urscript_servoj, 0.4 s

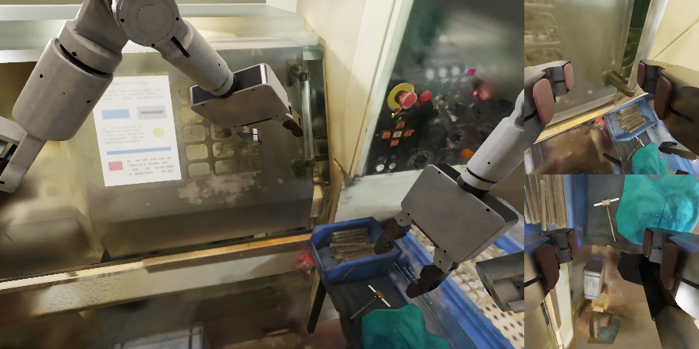R joints 161 -75 59 108 82 -139 -31, 411 -336 236, 5 11 -99, -95 -29 -8, 101. L joints -20 89 139 70 -63 -97 119, 663 -40 475, 65 -36 -67, -20 -93 31, 102. Torso joints 314. Base. Camera 58 1 797, 80 0 -60, 0 -100 0
servoj([2.8145, -1.3076, 1.0316, 1.8894, 1.4294, -2.4282, -0.5448]) # right
rq_move(0) # right
servoj([-0.3453, 1.5503, 2.4302, 1.2231, -1.1065, -1.6926, 2.0828]) # left
rq_move(0) # left
set_torso([0.314])
set_base([0.000, 0.000, 0.0000])

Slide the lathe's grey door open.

servoj([-0.2910, 1.6747, 2.4283, 1.1775, -0.9908, -1.5914, 2.1566]) # left
set_base([0.000, 0.000, -0.0009])
